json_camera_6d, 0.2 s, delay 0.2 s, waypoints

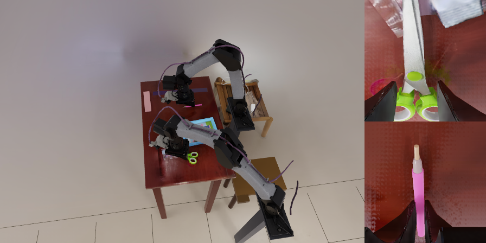R 54 -92 1348, 9 56 82, -10 -82 57, 6. L 15 165 1168, 6 59 80, 20 -80 57, 31. Camera 1076, 0 -57 -82
{"right": {"position": [0.054, -0.092, 1.348], "rotation": [-0.991, 0.134, 0.015, -0.102, -0.818, 0.566], "gripper": 0.006}, "left": {"position": [0.015, 0.165, 1.168], "rotation": [-0.978, -0.126, 0.169, 0.201, -0.796, 0.571], "gripper": 0.031}}

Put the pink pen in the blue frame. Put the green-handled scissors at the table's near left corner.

{"right": {"position": [0.044, -0.103, 1.302], "rotation": [-0.996, 0.084, -0.035, -0.089, -0.816, 0.572], "gripper": 0.000}, "left": {"position": [0.022, 0.141, 1.138], "rotation": [-0.980, -0.154, 0.128, 0.200, -0.801, 0.565], "gripper": 0.024}}
